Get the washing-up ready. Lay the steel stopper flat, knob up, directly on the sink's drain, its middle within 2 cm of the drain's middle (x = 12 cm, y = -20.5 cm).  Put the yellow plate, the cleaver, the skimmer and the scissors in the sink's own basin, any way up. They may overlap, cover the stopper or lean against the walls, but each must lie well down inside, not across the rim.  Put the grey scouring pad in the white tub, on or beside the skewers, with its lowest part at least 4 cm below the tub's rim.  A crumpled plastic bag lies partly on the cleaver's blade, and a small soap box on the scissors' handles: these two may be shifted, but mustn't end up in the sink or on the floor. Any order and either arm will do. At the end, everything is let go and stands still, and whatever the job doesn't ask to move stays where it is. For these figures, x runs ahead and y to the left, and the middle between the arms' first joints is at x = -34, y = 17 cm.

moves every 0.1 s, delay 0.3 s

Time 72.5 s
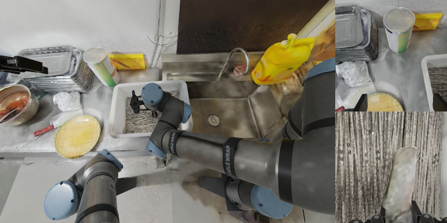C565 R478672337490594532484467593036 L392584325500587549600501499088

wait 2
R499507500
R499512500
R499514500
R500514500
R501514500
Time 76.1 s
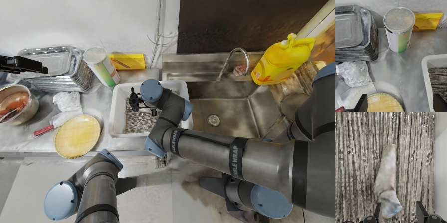C565 R480666339490594532487467594049 L392584325500587549600501499088

R607454518502520508500
R630450511504524509500
R598464505503518507500
R615462498504522508500
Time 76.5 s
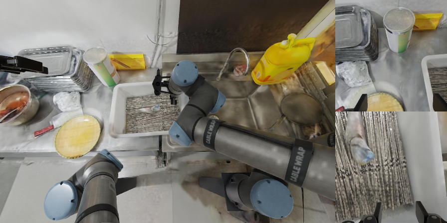C565 R504652347489593535505465594049 L392584325500587549600501499088

R614466491504522508500
R601472489504520507500
R574481489503514505500
R546490492502509503500
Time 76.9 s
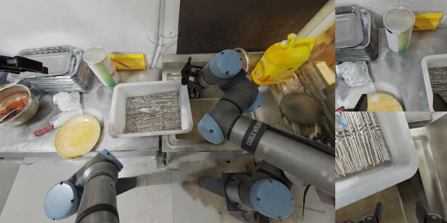C565 R535640350490591540526463589049 L392584325500587549600501499088

R525496495501505502500
R512499497
R506500498
R503501499
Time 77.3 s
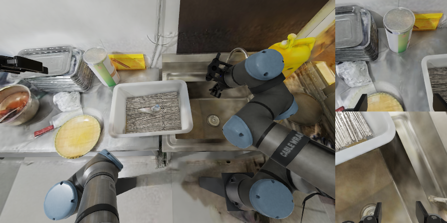C565 R555634347491589544539462584049 L392584325500587549600501499088

hold
hold
hold
hold
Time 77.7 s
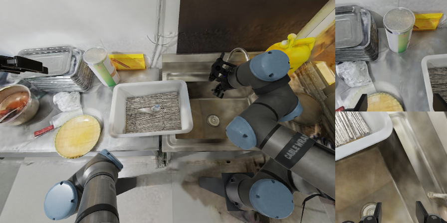C565 R557634347491589545541462583049 L392584325500587549600501499088

R504502502499502500500
R515506506497507501500
R532512511495516503500
R553519517492527505500
R576527520490538507500
R598535521488548509500
R619542517487557510500
R596534511489546508500
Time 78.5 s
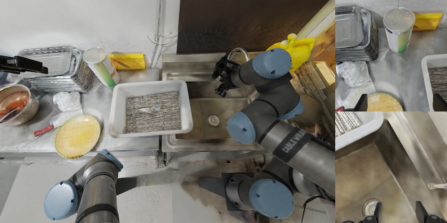C565 R564637349494590542552467579049 L392584325500587549600501499088

R608538504489552509500
R619542496488557510500
R596534494491547508500
R610540485490554510500
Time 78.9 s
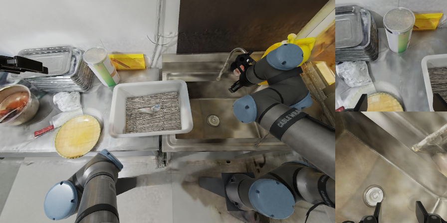C565 R589645353503594533582478554049 L392584325500587549600501499088

R619544474490559511500
R595536477492547509500
R604540466491553510500
R606542457491555510500
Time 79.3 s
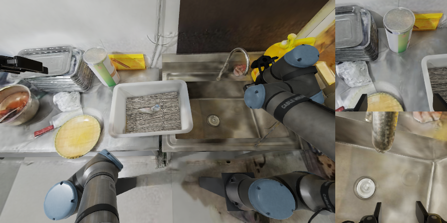C565 R615654352508597523598488515049 L392584325500587549600501499088

R610545447490559511500
R586536456492546508500
R579535452493545508500
R569531453494540507500
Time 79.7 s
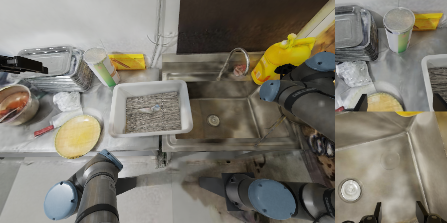C565 R640664344507599512596496471049 L392584325500587549600501499088

R561528455495537506500
R547522463496529505500
R532515475497520503500
R518509485498512502500
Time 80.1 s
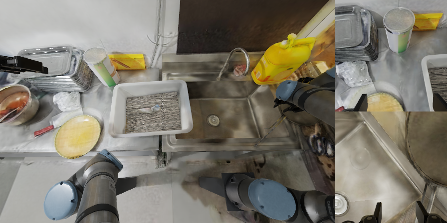C565 R661673332503600503577500437049 L392584325500587549600501499088

R509505493499506501500
R504503497
R502501499
hold
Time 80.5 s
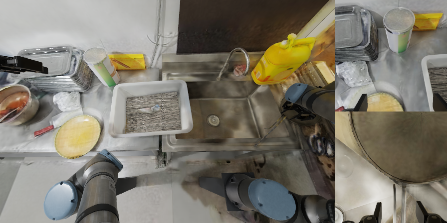C565 R670677325500600500564500423049 L392584325500587549600501499088

hold
hold
R501506502500500500489
R501512502500499500489
R502517503500499500489
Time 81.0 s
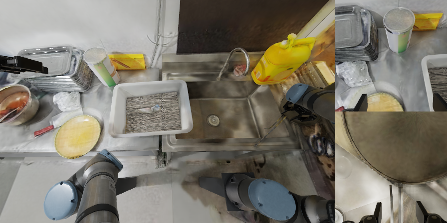C565 R670678324500600500562500422049 L392584325500587549600501499088

R502518503
R501518501500499500495
R500517501
R500516500500499500495
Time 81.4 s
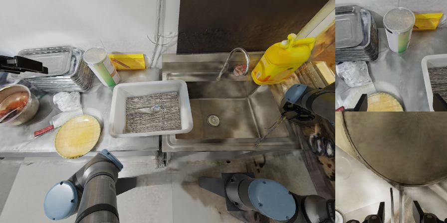C565 R671680325500600500562500422040 L392584325500587549600501499088

R500516500500499500495
R499512500500499500463
R499509499500499500463
R499505499499499500465
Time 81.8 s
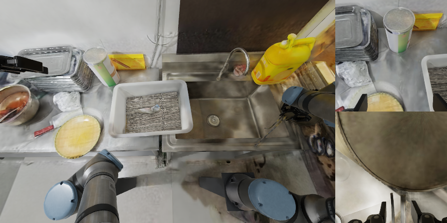C565 R671683325500600500562500422037 L392584325500587549600501499088

R499503499499499500466
R500502499499500500478
R500502500500500500488
R500501500500500500489
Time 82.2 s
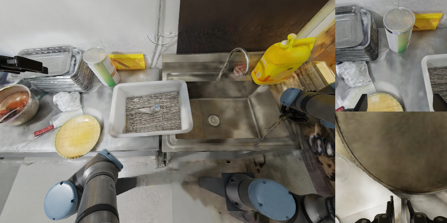C565 R671686325500600500563500422022 L392584325500587549600501499088

R500501500500500500488
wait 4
R498495499
R496489498
R494483497
R493479496
R492477496
